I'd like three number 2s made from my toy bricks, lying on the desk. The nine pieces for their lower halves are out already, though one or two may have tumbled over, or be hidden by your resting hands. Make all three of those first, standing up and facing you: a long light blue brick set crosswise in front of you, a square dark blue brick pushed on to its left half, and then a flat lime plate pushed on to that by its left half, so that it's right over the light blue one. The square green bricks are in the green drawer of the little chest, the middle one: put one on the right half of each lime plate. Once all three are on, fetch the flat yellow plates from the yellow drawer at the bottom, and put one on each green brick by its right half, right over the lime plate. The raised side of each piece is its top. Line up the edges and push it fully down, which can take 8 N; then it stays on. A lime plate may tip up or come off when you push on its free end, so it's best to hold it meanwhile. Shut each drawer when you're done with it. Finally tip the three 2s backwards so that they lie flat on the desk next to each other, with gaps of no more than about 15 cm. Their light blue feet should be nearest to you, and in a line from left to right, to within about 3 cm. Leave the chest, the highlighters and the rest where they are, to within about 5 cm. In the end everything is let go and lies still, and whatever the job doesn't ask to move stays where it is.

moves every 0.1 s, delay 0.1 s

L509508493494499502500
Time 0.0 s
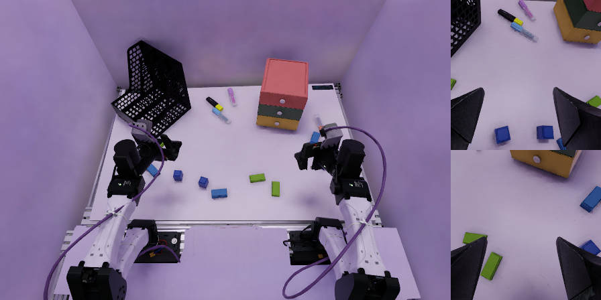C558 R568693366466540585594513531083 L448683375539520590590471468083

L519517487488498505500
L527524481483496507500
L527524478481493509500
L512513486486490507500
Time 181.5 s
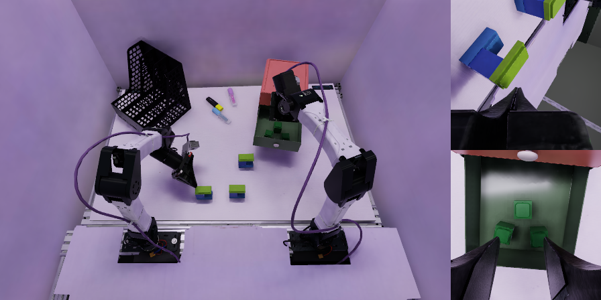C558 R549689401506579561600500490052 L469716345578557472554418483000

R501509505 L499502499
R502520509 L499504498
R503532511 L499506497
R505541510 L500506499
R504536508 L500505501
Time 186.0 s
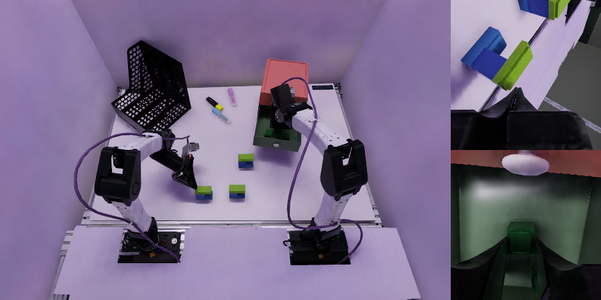C558 R551709408507579561599500490030 L469717344578557473554418483000

R500498501501500500488
R500498501501500500488
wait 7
R499491498
R499483495
R499474492
R498465489
R498459488
R499458485
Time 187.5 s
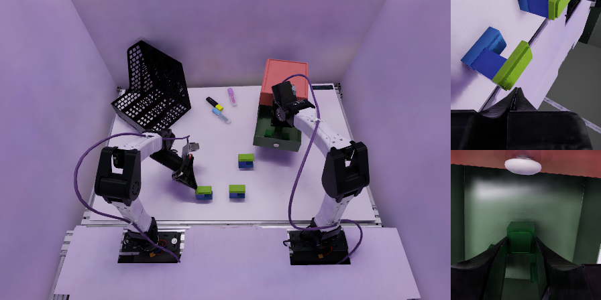C558 R551703407506578562599500490031 L469717344578557473554418483000

R499460482
R499462480
R494466477497501499490
R490468474497500499490
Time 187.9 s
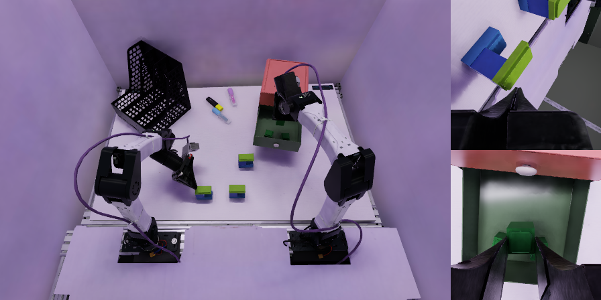C558 R550690405505577564600501491031 L469717344578557473554418483000

R480479468497501499490
R472488464497501500490
R469495463497502500490
R468498464497503500490
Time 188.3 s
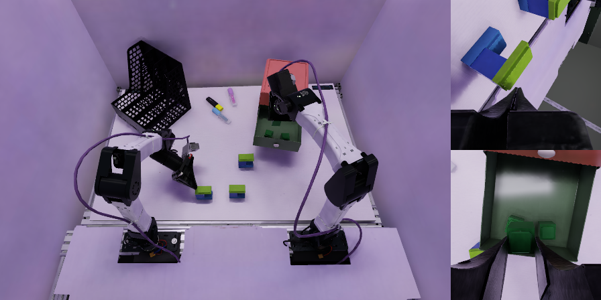C558 R543683397503577564600500495031 L469717344578557473554418483000

R471500466497504500490
R471501466498504499490
R482500476499505499490
R482499476499505500490
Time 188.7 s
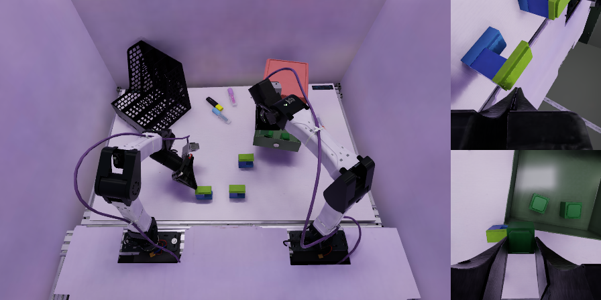C558 R531684387501578563600500498031 L469717344578557473554418483000

R481498475500505500490
R475497471500505500490
R480496477500504500490
R478496477500504500490
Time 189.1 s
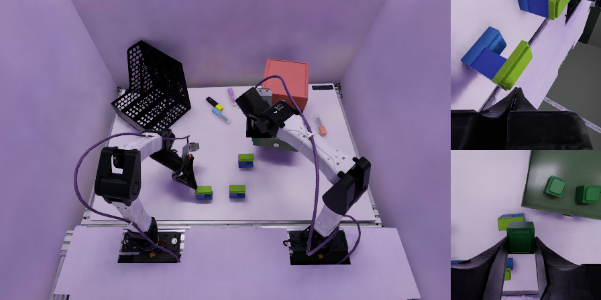C558 R522683380500578562600501499031 L469717344578557473554418483000

R479500478499505499490
R474503474499505498490
R479506480498504497490
R478511479497504496490
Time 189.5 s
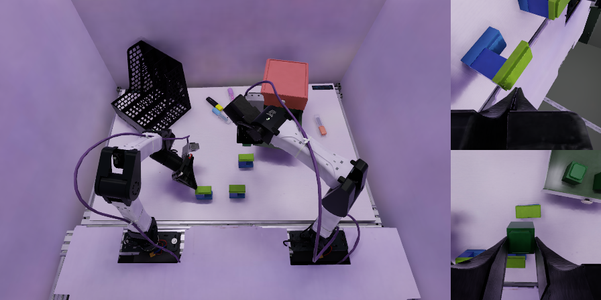C558 R513680372496577564600505500031 L469717344578557473554418483000

R479512480497505495490
R473510476498505495490
R479510479499504495490
R479512478499504495490
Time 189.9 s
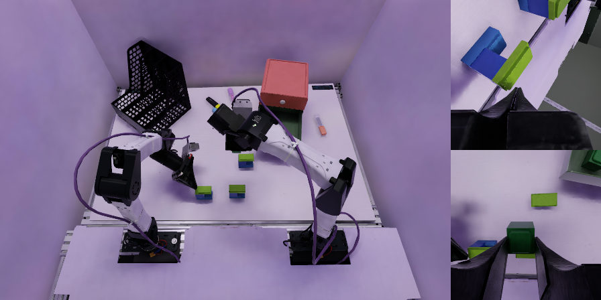C558 R504680366495577563600505501031 L469717344578557473554418483000

R482513479499505495490
R475512477499505495490
R471520474499504495490
R472527472499503494490
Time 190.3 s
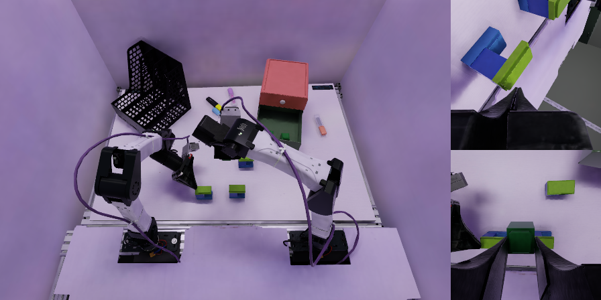C558 R495681359494578563600506502031 L469717344578557473554418483000

R476533474499504494490
R479536478500504495490
R479539481501504496490
R482539485502504496490
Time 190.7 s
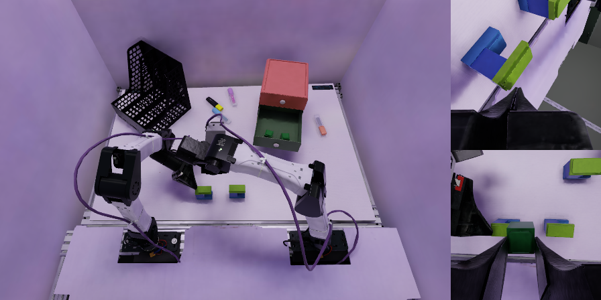C558 R486688350494579561600505504031 L469717344578557473554418483000

R483543487502504495490
R485545489501504495490
R487543491501503495490
R494533495501503495490
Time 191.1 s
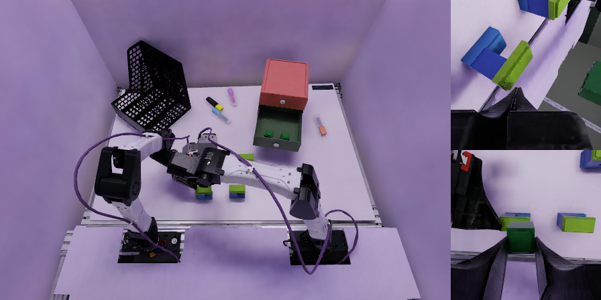C558 R479696345493579561600506504031 L469717344578557473554418483000

R497530497502503495490
R500529499502503495490
R501532499502503494490
R502531498502502494490
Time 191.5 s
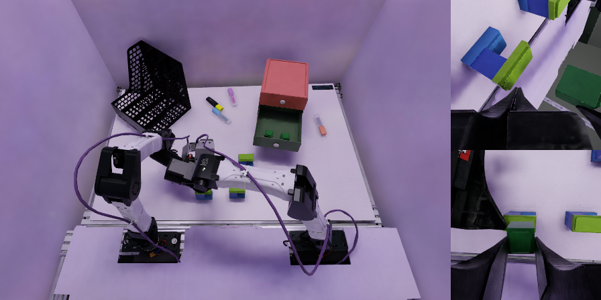C558 R477701343493579561600507503031 L469717344578557473554418483000

R502526499502502494490
R503526499502502494490
R504525500502503494490
R505527500501503494490
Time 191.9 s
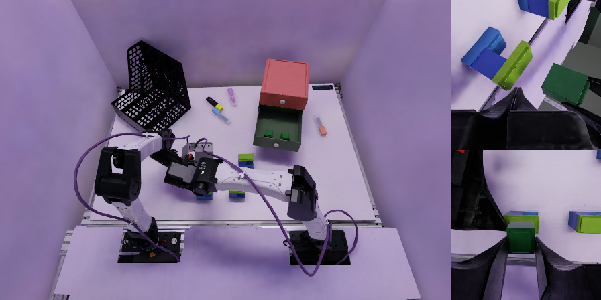C558 R476704343492579561600507504031 L469717344578557473554418483000

R506527500501503493490
R506524500501502493490
R507522500501502493490
R507520500501502493490
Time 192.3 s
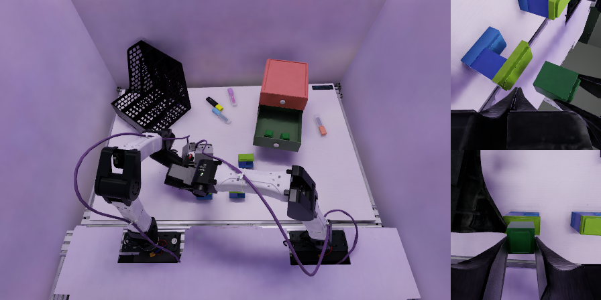C558 R476706343492579561600507503031 L469717344578557473554418483000

R508519500501502493490
R508518500501502493490
R508518500501502493490
R507517500501502493490
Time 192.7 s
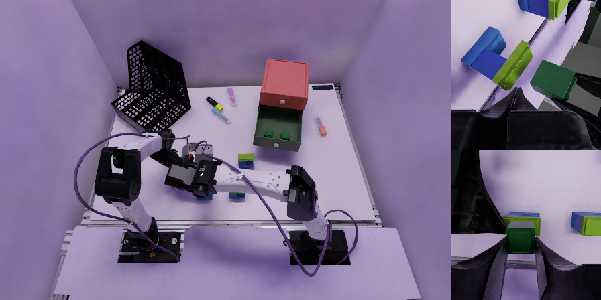C558 R476707343493578562600507503031 L469717344578557473554418483000

R506512499501502494490
R505505499501501496490
R505499499
R503496500
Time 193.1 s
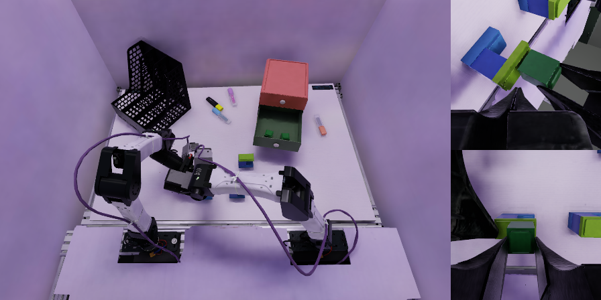C558 R477712343498578562600501502031 L469717344578557473554418483000

R502496501
R501497500
R500497500
R499497500
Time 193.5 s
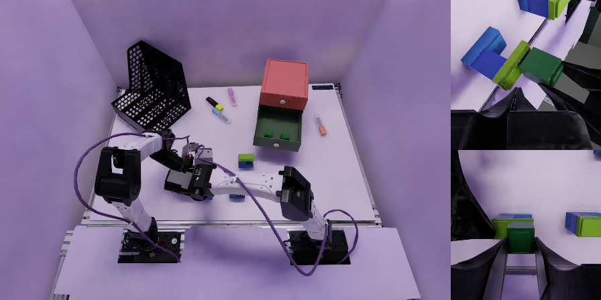C558 R478712343499578562600500501031 L469717344578557473554418483000

R500497500
R499497500
R499497500
R499497500
R499497500
R499497500
R499497500
R499497500
R499497500
R499497500
R499499500
R499502500
R499504500499500499490 L500502500
R499506500 L499504500
R499505500 L499505500
R499505499 L499506500
R499505499 L499508500
R499505499 L499510500
R502513496497499497490 L496517502503502503500
R504521493495499495490 L492524503505503506500
R508532487491499491490 L489529504505504508500
R512542483488499488490 L488531503506504509500
R511539485489499489490 L490527501503504507500
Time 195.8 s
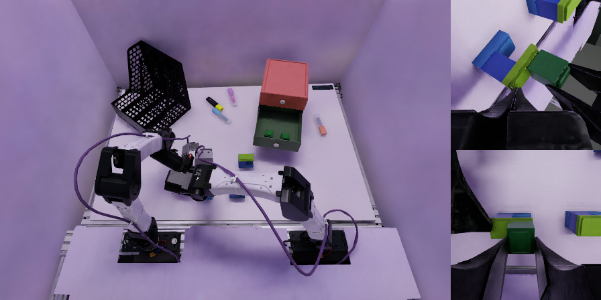C558 R478712342500579562600499502031 L468720345575560474557420479000

R511537486490499489490 L491525500503503507500
R510537486490499490490 L491524499502503506500
R510537486490499490490 L491524499502503506500
R505524492494500494490 L492521498502503505500
R501513497497500497490 L494519498501503504500
R498504501500500500490 L495518497500502504500
R496500503501500501490 L495517497500502503500
R498501502 L497511496498501501500
R498501501 L500507494497500499500
R497501501 L502503494496500498500
R497501501 L502500495496500498500
R498501501 L502498495496500498500
R498501501 L502495495496499497500
R497501501 L503493496497499497500
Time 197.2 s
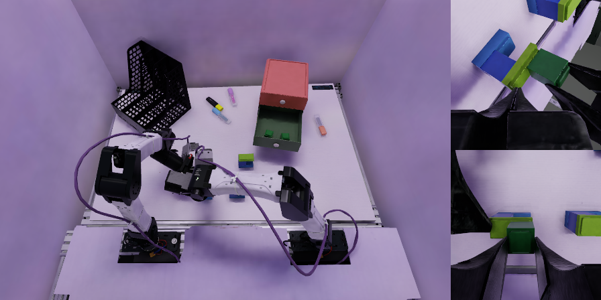C558 R478713342500579562600499502031 L468720345575560474557420480000

R498501501 L503490497497499497500
R498501502 L504489498498499497500
R498501502 L504490499499499496500
R498501501 L504492500499499496500
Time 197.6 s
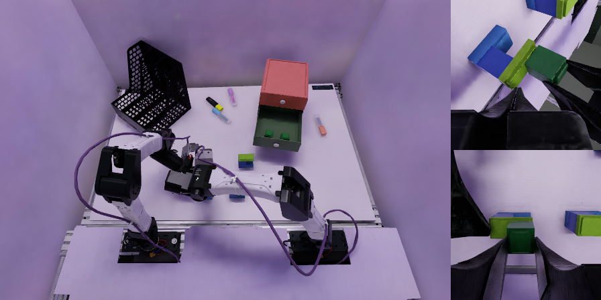C558 R478713342500579562600499502031 L468719344575560472557420482000

R497501501 L504492500500499496500
R498501501 L504493500500499496500
R498501501 L504493501500499496500
R498501500 L503494501500499497500
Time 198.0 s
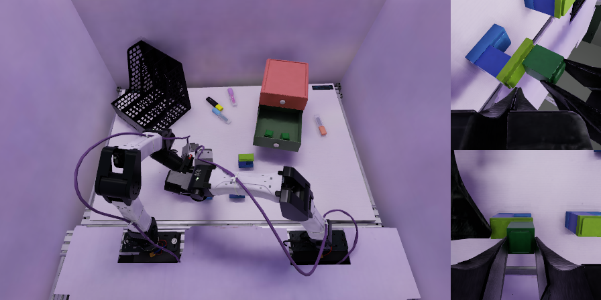C558 R478713343500578562600499502031 L468718344576559472556419483000

L502495501
L501497501
hold
hold
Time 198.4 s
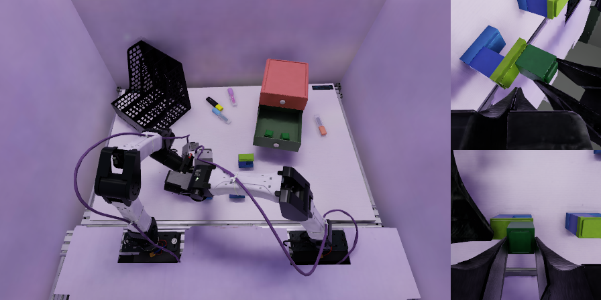C558 R478713343500578563600499501031 L469717344577557472555418483000

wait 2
R500499499
R500496499
R500495499
R500493498
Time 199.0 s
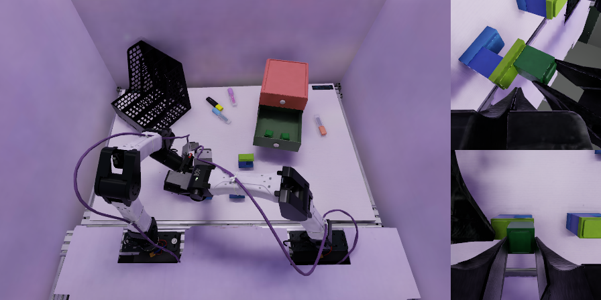C558 R477713343499578563600500501031 L469716344577557473554418483000

R502493498
R502493498
R503493499
R503492499
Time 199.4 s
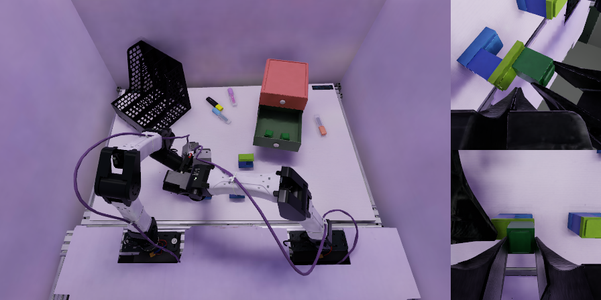C558 R476713343499578562600499502031 L469716344577557473554418483000

R503493499
R503493499
R503493499
R503493500
R502493500
R501494501
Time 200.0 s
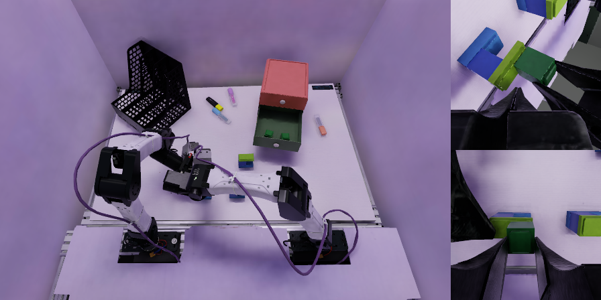C558 R477713342500579561600498502031 L469716344577557473554418483000

R500494501
R500495501
R500495500
R500495500
R500495501
R500495501
R500495501
R500495500
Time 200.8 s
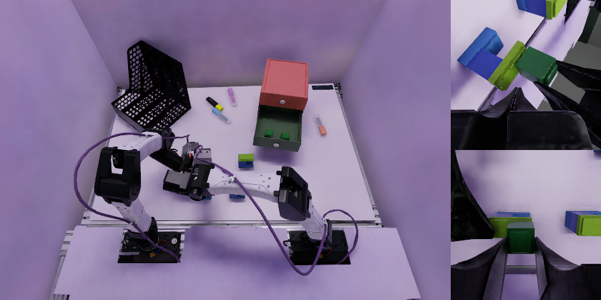C558 R477712342500579561600498502031 L469716344577557473554418483000

R500497501
hold
hold
hold
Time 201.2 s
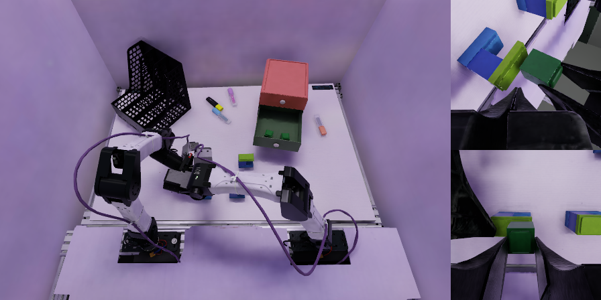C558 R477711342499579562600500502031 L469716344577557473554418483000

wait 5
R500503503501501500490
R500504505501502501490
R500504505
R501504503
R502504503
R503504503
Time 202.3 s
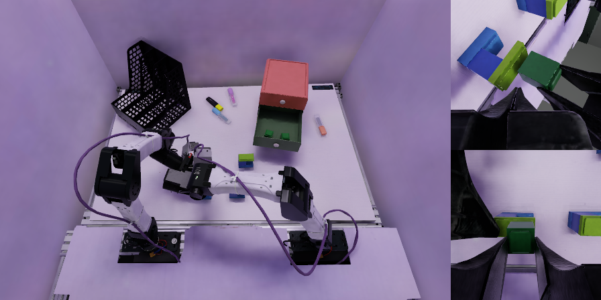C558 R476711343498578562600501502031 L469716344577557473554418483000

R504505502
R504505503
R504505503
R503503502
R502501503
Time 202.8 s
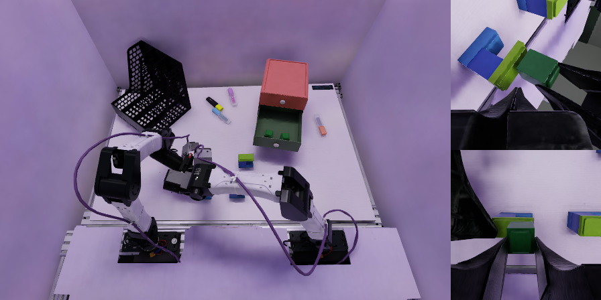C558 R477712343499578562600501502031 L469717344577557473555418483000

R501500502
hold
hold
hold
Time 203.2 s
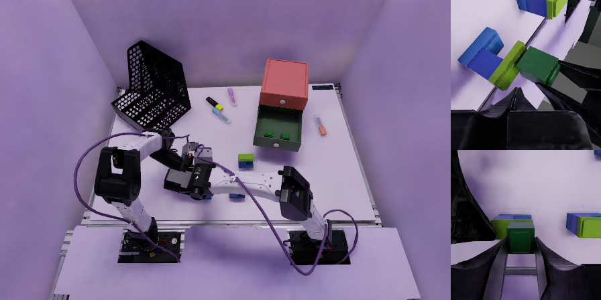C558 R477712343499578562600500501031 L469717344577557473555418483000

hold
R500503500
R500505500499500499490
R500507500 L499504500
R500509500499500498490 L497508500
R500509499 L497509500
R500509499 L498511499
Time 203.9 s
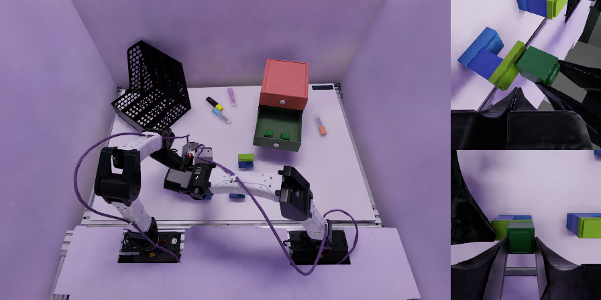C558 R477712343499578562600501500031 L469717344577557472555418483000

R500509499 L498511499
R500509499 L498512498
R503516496497500495490 L494518499502502503500
R505524493495499493490 L491524500504503505500
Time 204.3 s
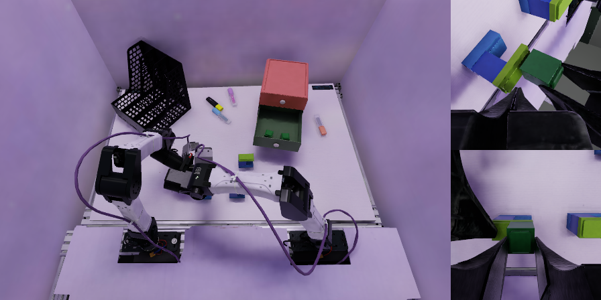C558 R477712343499578562600501500031 L469718345577558473555418482000

R509535488491499490490 L488528500505504507500
R513544483488499487490 L487529500506505508500
R513539483488499488490 L488526499505504507500
R512536484489499489490 L488525498505504507500
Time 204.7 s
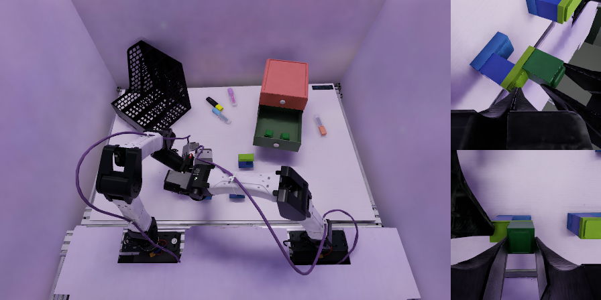C558 R477714343501578562600499500031 L468720346576560473556420481000

R511536484489499489490 L488525498505504507500
R511536484489499489490 L488525498505504507500
R506523490493499493490 L490522497504504506500
R503512495496499496490 L491520497503503505500
R500504498499500499490 L492518496503503504500
R498500500500500500490 L492517496503503504500
L495512495501502501500
L498507493499501499500
L499504493498500498500
L499501493
L500498494
L500496493
L500493493498500498500
L500490493498500498500
L500489494498500497500
L501490496
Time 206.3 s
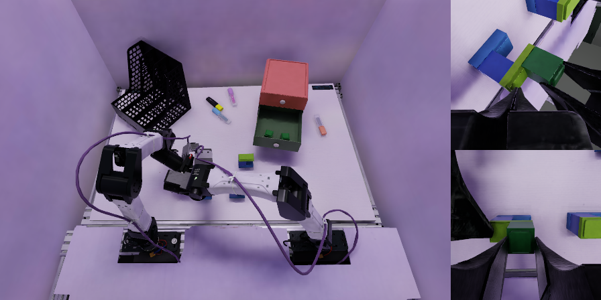C558 R477714343501579562600499500031 L468719345576559472556419482000

L501491498501500497500
L501492499502500497500
L501492499502500497500
L501492499502500497500
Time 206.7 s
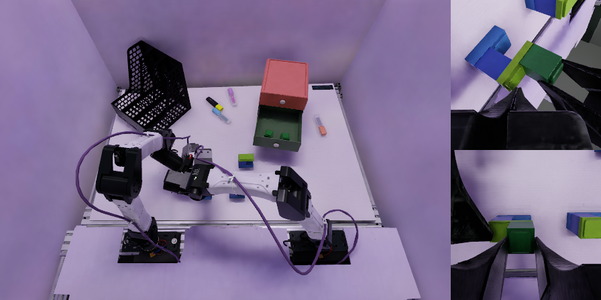C558 R477714343501579562600499500031 L468719344576559471557419484000

L501492499502500497500
L502493500502500497500
L502495500
L502498500
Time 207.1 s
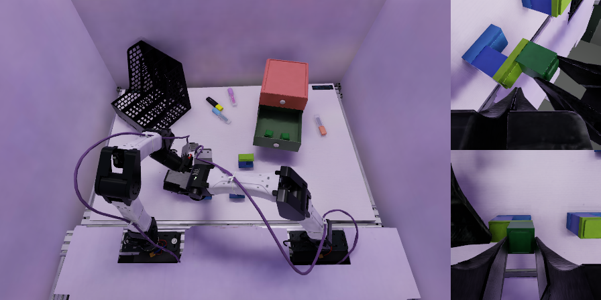C558 R477714343501579562600499500031 L468717344576558472555419482000

hold
hold
hold
hold
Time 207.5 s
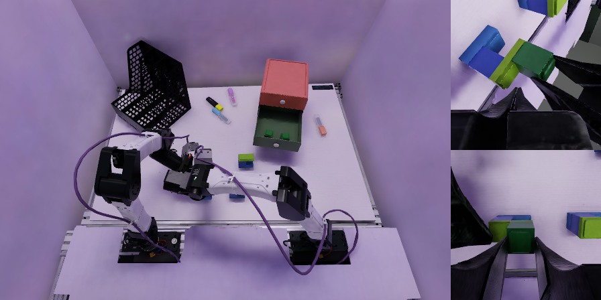C558 R477714343501579562600499500031 L469717344577557472554418482000

hold
R500501500500499500514
R500501500500499500510
R500501500500499500508
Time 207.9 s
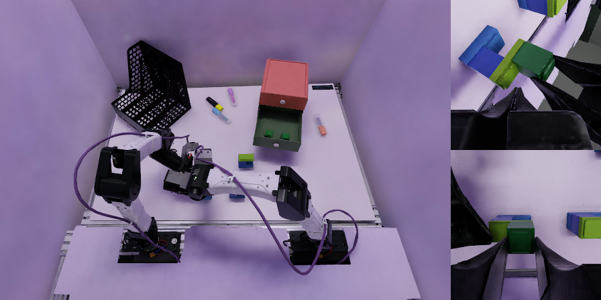C558 R477714343501579562600499500036 L469717344577557472554418482000

hold
R502500499
R502501499
R503501499
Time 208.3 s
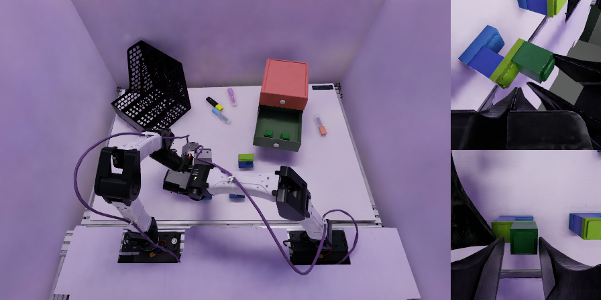C558 R476714344500578562600500500040 L469717344577557472554418482000

R503501499
R503495499
R502489499
R501482499 L498497501
R500476500 L496494502
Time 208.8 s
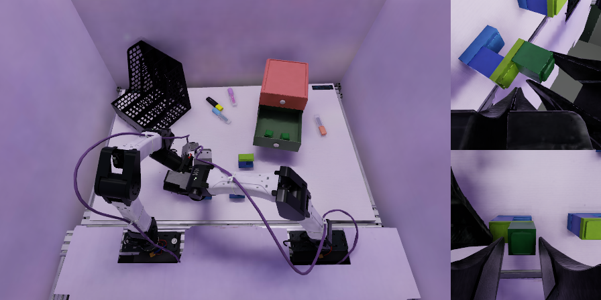C558 R477714343501579562600498500040 L469717344577557472554418482000

R499470500 L490488508500501499500
R500470500 L484482513
R504471501499501499500 L497484521498501497500
R507472502 L512491522495501496500
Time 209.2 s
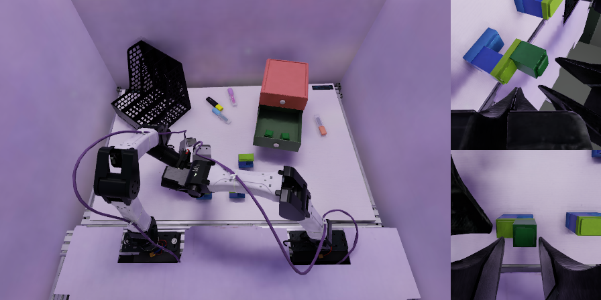C558 R476707344499578562600500500040 L466713348578557475553418479000

R509474503498502498500 L525498521492502496500
R521480511497504498500 L534499521492501494500
R530485519496505498500 L538497525493500494500
R537487525496506498500 L539497529493499493500
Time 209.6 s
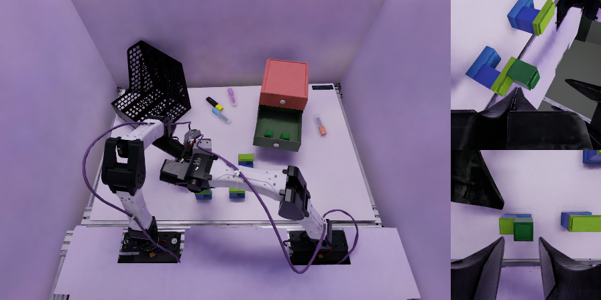C558 R478700345501578562600500499040 L472711356580553472550415480000

R541484526495506500500 L540498532494498493500
R541477524495505503500 L540499533494498493500
R539475523495505505500 L540500531494498494500
R537476523496504506506 L540499531494498494500
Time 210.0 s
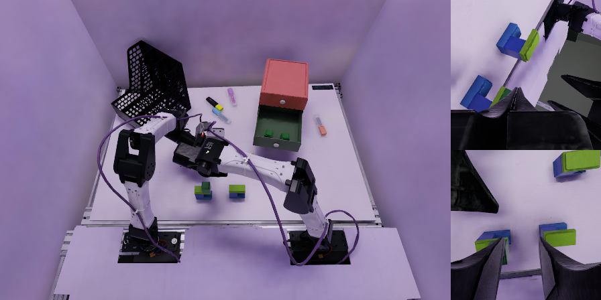C558 R490700355509580559599495491040 L483711365583548470544412483000

R535480524496504506506 L539499531494498493500
R534483523496504505505 L538500530494498493500
R533483523496504505500 L536502527494498494500
R533482524496503505500 L534503523495498494500
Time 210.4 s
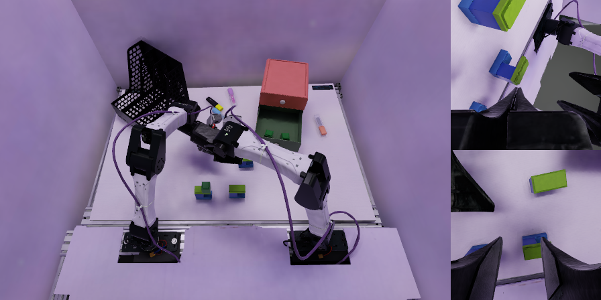C558 R502696364513582555599496484045 L494710374585542470540409485000

R533482523496503505500 L533504521495499495500
R533481523496503506500 L531507514496499495500
R533481523496503506500 L528511509496499496500
R532481522497503506500 L525514503496499496500
